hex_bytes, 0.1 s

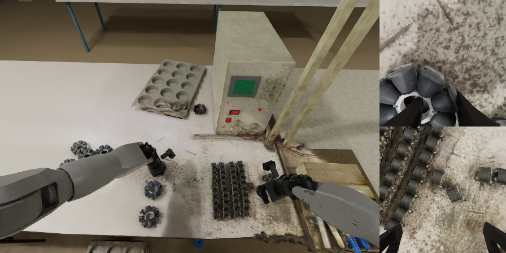R 328 762 307, -14 93 35, 93 0 37, 89. L -146 864 442, 18 98 11, 53 0 -85, 37. Base. Camera 861, 0 76 65, 100 0 0

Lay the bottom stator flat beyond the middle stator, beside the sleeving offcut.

8008008008008008000218057EC7FC81680180864A800800800
